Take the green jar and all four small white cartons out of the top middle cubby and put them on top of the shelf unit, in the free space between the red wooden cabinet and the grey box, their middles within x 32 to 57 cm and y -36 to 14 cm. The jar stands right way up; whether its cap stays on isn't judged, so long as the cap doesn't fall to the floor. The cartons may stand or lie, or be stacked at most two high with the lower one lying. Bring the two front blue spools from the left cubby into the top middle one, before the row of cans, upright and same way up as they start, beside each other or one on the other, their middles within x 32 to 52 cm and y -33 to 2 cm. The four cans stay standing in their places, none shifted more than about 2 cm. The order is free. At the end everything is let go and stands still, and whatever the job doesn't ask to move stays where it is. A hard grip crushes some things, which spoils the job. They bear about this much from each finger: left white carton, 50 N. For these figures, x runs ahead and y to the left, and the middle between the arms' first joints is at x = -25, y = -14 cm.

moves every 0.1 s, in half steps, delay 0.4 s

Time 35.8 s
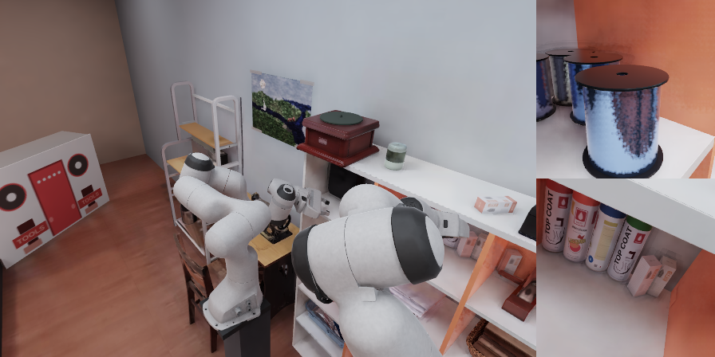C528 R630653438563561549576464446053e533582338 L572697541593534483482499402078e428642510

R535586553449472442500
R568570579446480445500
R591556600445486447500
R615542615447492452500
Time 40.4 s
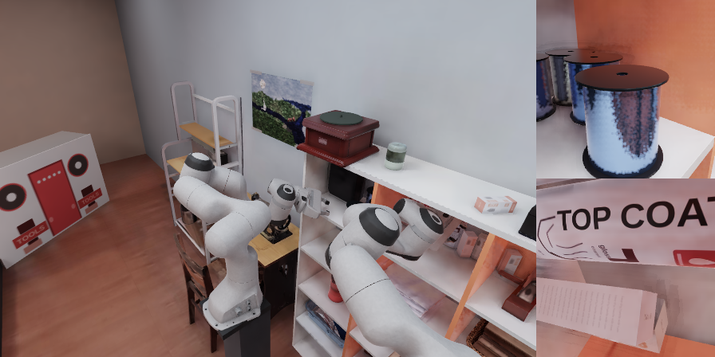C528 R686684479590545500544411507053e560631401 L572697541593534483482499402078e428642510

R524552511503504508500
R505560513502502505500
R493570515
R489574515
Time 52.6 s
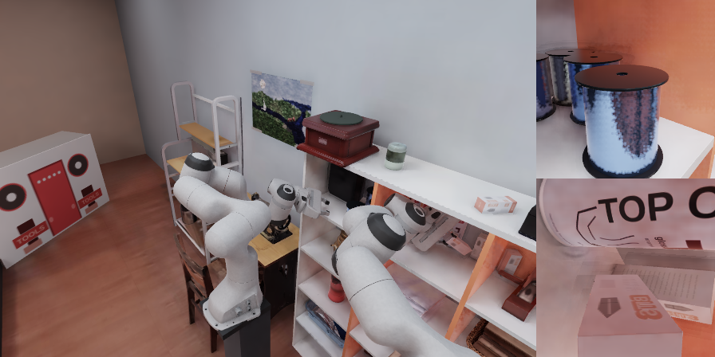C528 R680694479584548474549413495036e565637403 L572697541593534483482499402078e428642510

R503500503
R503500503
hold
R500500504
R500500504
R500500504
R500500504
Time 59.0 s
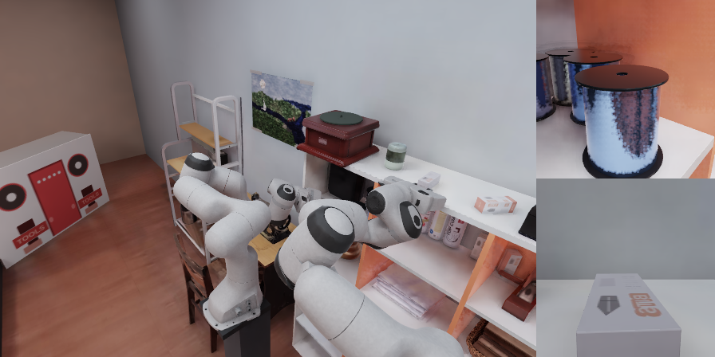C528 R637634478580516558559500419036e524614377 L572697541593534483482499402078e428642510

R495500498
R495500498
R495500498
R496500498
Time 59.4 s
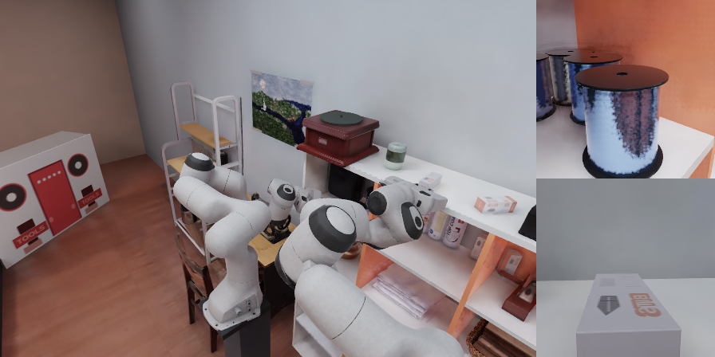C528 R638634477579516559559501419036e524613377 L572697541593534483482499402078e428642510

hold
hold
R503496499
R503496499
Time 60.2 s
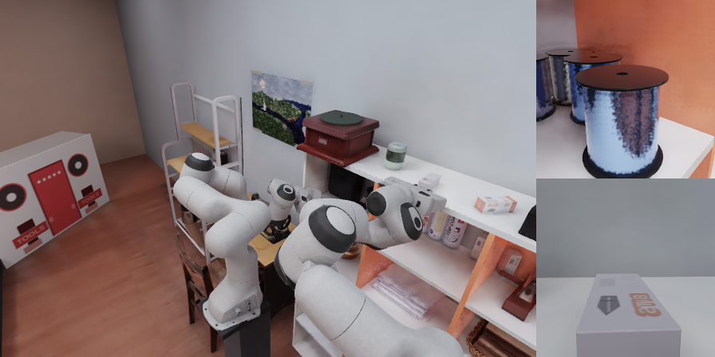C528 R637634477579517559560500420036e524613376 L572697541593534483482499402078e428642510

R500500500500502500512
hold
R499504502
R499504502
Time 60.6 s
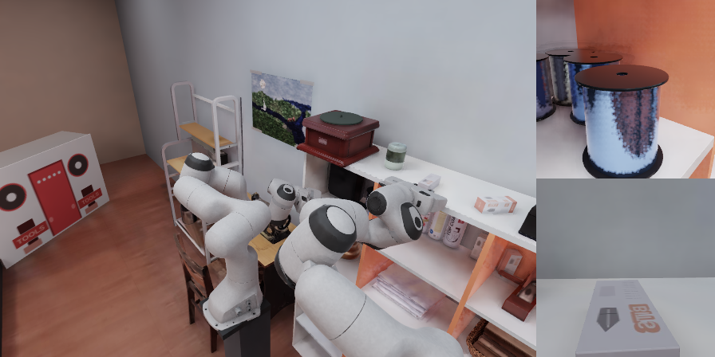C528 R637634477579517559559500420050e524613376 L572697541593534483482499402078e428642510

hold
hold
R493492497
R488484492
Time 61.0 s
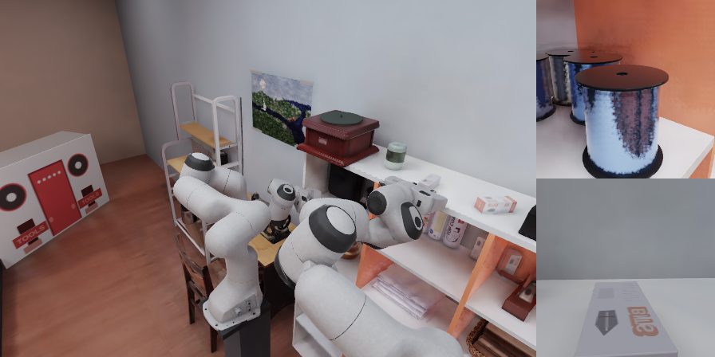C528 R637634477579517558559501419055e524613376 L572697541593534483482499402078e428642510

R461472469502504495500
R437466445504508491500
R419474416502518481500
R409486394498526471500
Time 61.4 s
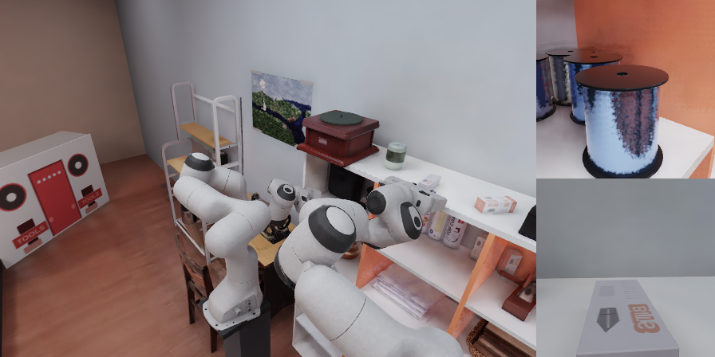C528 R637634477579517558559501419055e523613375 L572697541593534483482499402078e428642510

R426514386484530462500
R444534385474530455500
R475556403459524460500
R500570421448520468500
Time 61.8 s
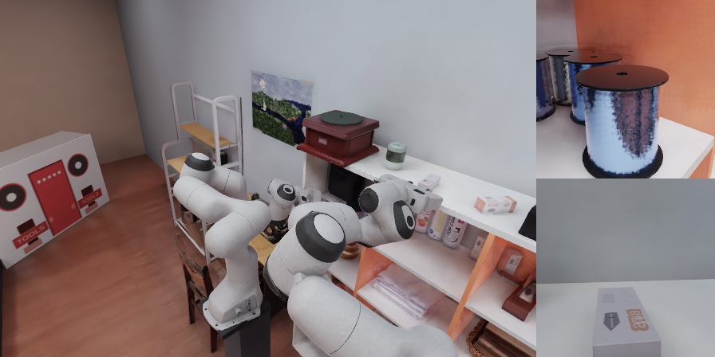C528 R629630471581518555556501417055e515615368 L572697541593534483482499402078e428642510

R515584441438514477500
R521594457430510486500
R521598463427508492500
R519602467425508497500
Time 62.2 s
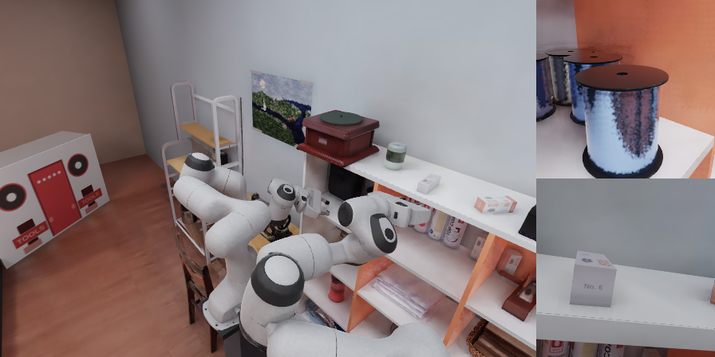C528 R619638456589515543545480413055e500632355 L572697541593534483482499402078e428642510

R518606471423506501500
R519610473424504503500
R532608483425500506500
R546604494425498506500
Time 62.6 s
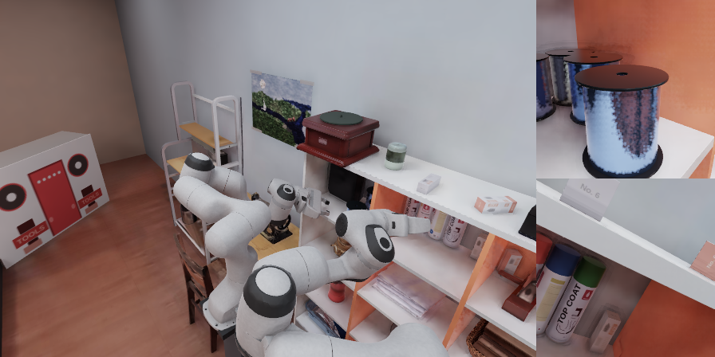C528 R621651449593521530536448423055e497637353 L572697541593534483482499402078e428642510

R580594516426494504500
R607584539429490503500
R637568566436484502500
R657556585442478503500
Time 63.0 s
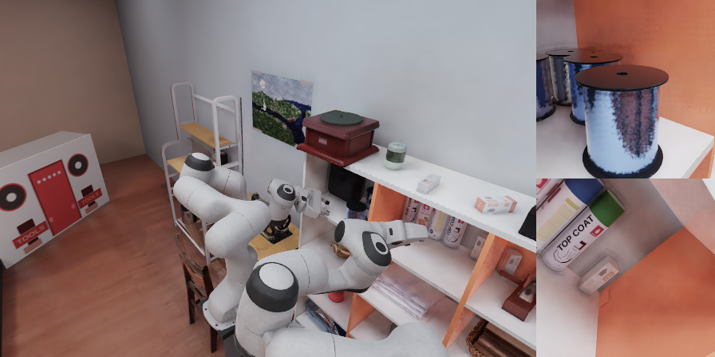C528 R623667443594529517533422447055e499635354 L572697541593534483482499402078e428642510

R670544596448474503500
R672540601452472505500
R653534595458472505500
R634530588463474505500
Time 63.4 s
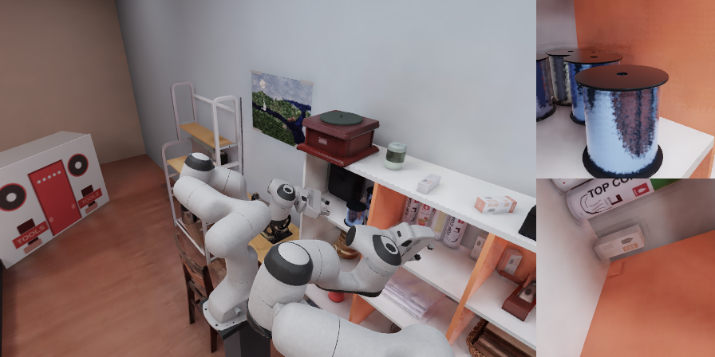C528 R637678445594533509534408480055e507633368 L572697541593534483482499402078e428642510

R609526579467476505500
R594524573472478505500
R561520554480484504500
R536514538489488504500
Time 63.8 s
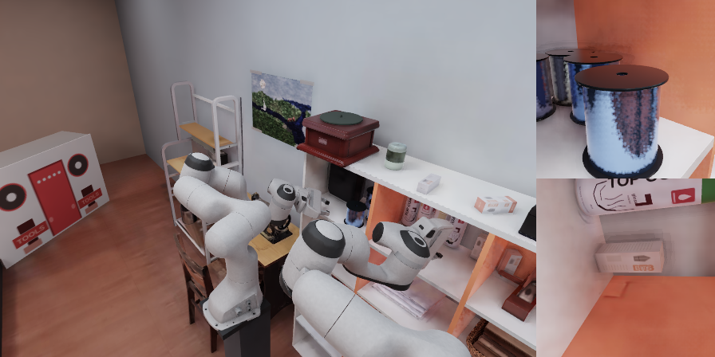C528 R661683456593535511534406507055e528633388 L572697541593534483482499402078e428642510

R515512524494492504500
R504510515496492505500
R504512511498494505500
R505510509498494505500
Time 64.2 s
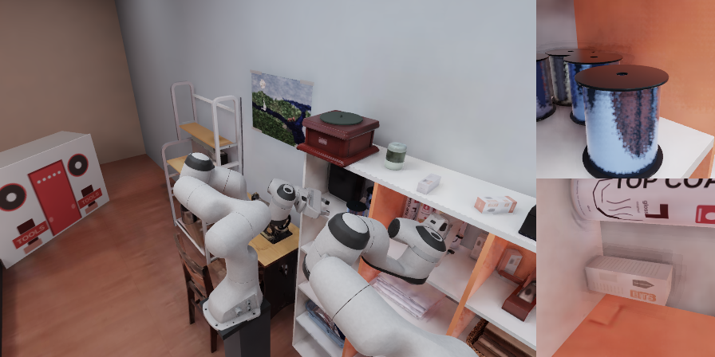C528 R675685464592536513533408522055e542633396 L572697541593534483482499402078e428642510

R507508508498496504500
R508506506
R507504503
R504504502
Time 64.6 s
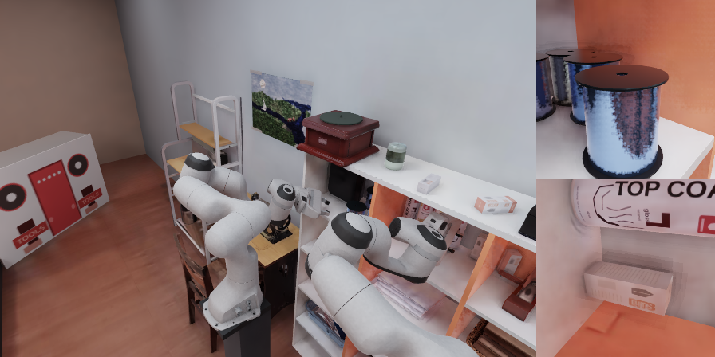C528 R675686465592537514533409524055e544633397 L572697541593534483482499402078e428642510

hold
hold
hold
hold
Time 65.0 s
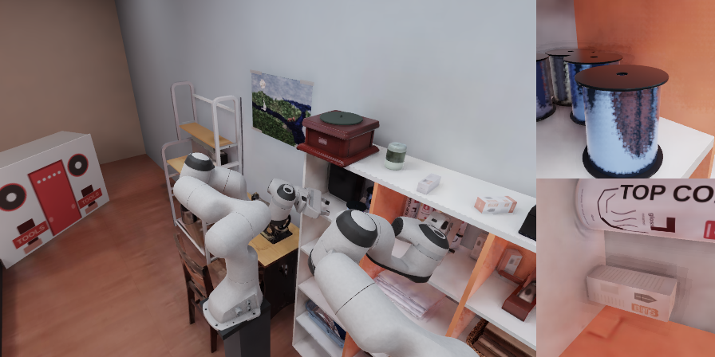C528 R676686466591538516534409526055e546631397 L572697541593534483482499402078e428642510

hold
hold
R530498500496504498496
R560498503494508499500
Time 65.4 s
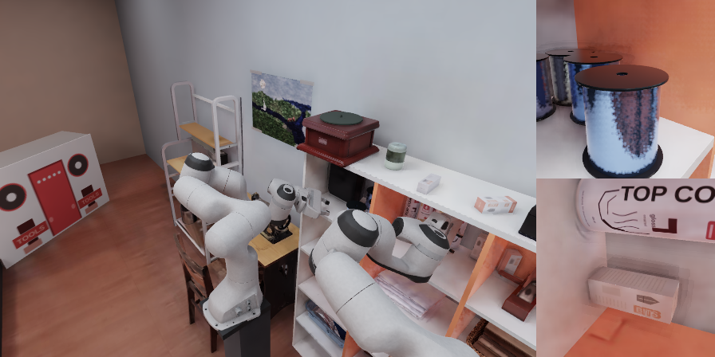C528 R676687466591539516534409525055e546631397 L572697541593534483482499402078e428642510

R568498504494508499500
R586500508491510500500
R596500510488510501500
R583500511487510501500
R586500514487508501500
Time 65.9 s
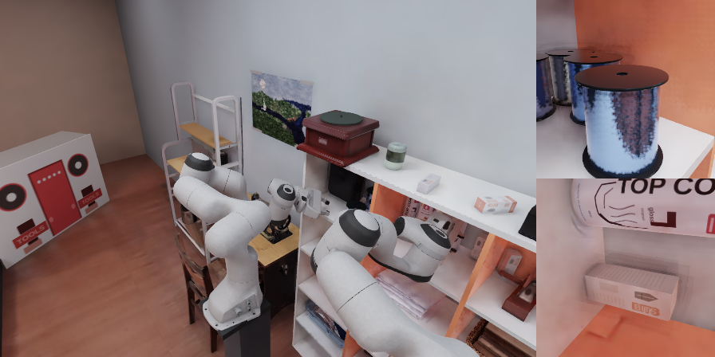C528 R679687466591539514535409524049e549631398 L572697541593534483482499402078e428642510

R587500515486510502500
R573500513487508501500
R562504523488504503500
R549506533489500506500
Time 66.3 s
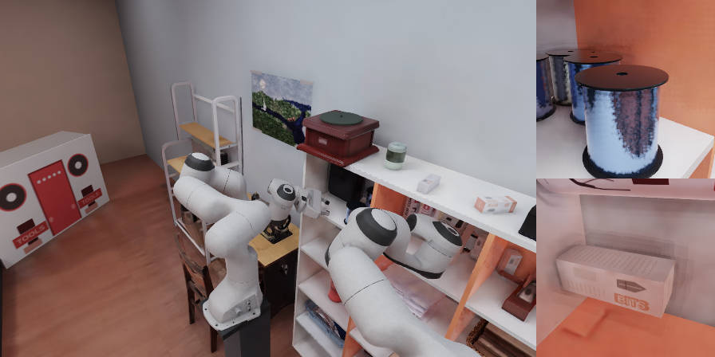C528 R692687466592539508536410525050e559632401 L572697541593534483482499402078e428642510

R540508538489500506500
R536508538489500506500
R531512534488500508500
R526516531490500509500
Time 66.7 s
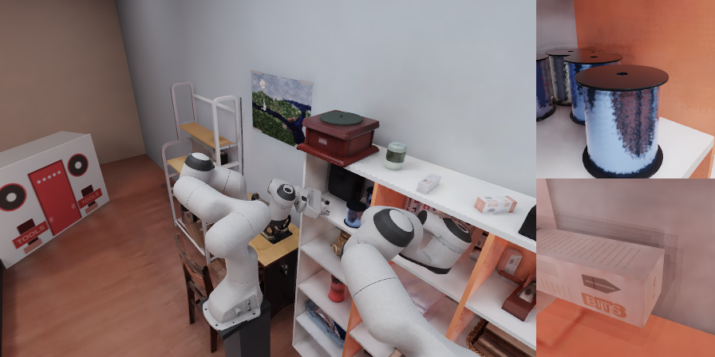C528 R702686468592539503537411526050e570632402 L572697541593534483482499402078e428642510

R517528521490498507500
R510538513493498506500
R505546504492500503500
R502552501492500503500
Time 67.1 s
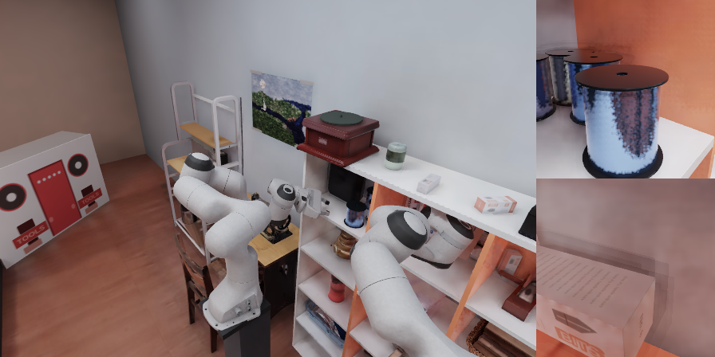C528 R707687473591541501539412528050e577633402 L572697541593534483482499402078e428642510

R500548500491500500500
R503544499494500499500
R498538495493500501500
R491536490493500501500
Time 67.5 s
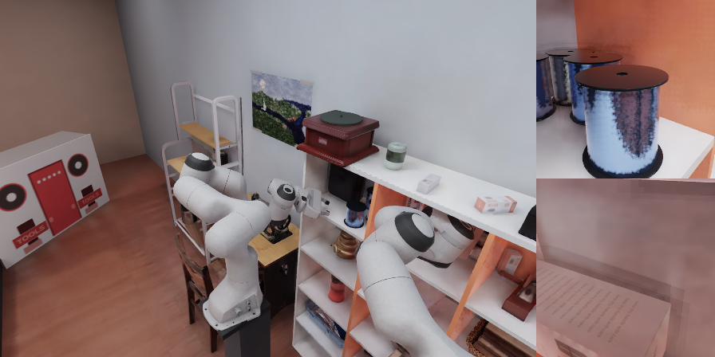C528 R708690475590543502541413528050e581634402 L572697541593534483482499402078e428642510

R477536479489500504500
R463536466488500508500
R450536456488500508500
R439534446488500508500
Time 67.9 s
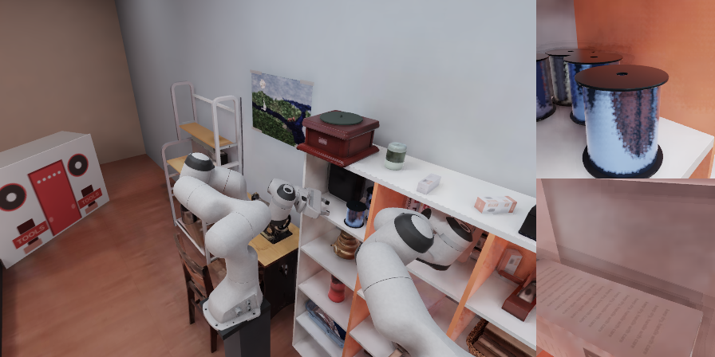C528 R708693474590544501541414530050e580635402 L572697541593534483482499402078e428642510

R434534442489500504500
R434532442490500502500
R444526449493502501510
R455518458496502500510
R472500470502502495505
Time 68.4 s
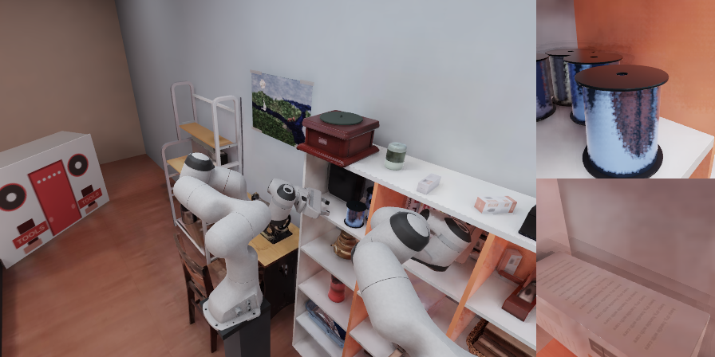C528 R705693472590544500542414531051e577634402 L572697541593534483482499402078e428642510

R486480478508500486500
R501472487508500486500
R511472496505500485500
R522478505497502492500
